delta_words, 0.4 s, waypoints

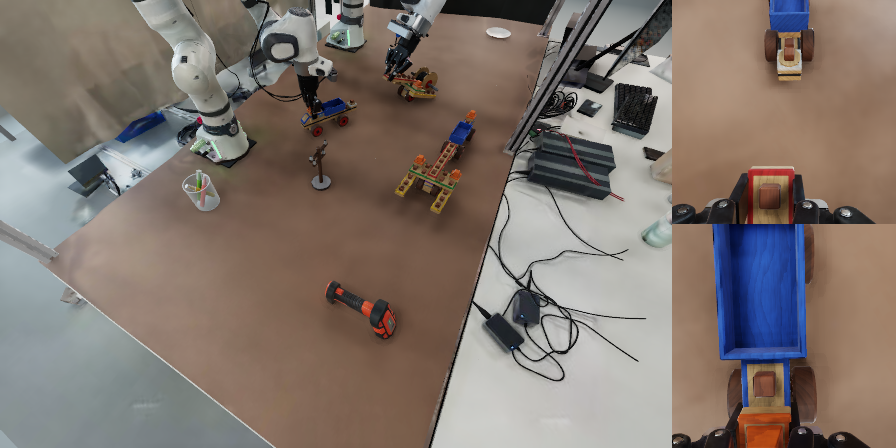R -105 678 1006, 3 100 2, 51 0 -86, 32. L 213 624 1184, -49 82 -29, -52 0 86, 32. Camera 765, -1 83 56, 100 2 0

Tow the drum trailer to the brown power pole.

R tipaway 0 close 32 L right 1 down 2 away 3 tipaway 0 close 32
